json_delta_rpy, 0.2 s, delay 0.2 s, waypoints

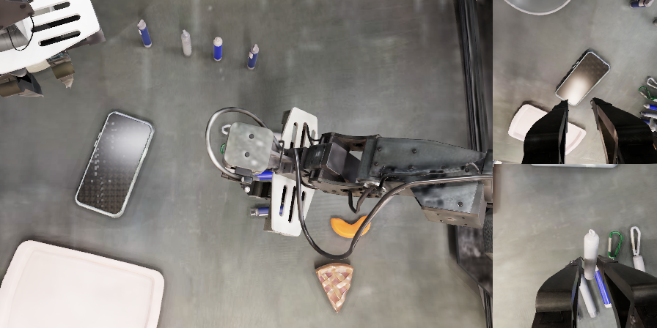R 81 -48 79, 5 53 -85, 98 -19 -6, 13. L 167 181 201, 0 2 -100, 37 -93 -1, 25. Camera -3 1 701, 16 -7 -98, 0 -100 7

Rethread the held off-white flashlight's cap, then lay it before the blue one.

{"right": {"position": {"x": -24.5, "y": -15.9, "z": -5.9}, "rotation": {"roll": -10.0, "pitch": 1.8, "yaw": 4.9}, "grip": 0.00}, "left": {"position": {"x": 0.5, "y": 1.9, "z": 0.5}, "rotation": {"roll": 0.3, "pitch": 0.2, "yaw": -0.3}, "grip": 0.40}}
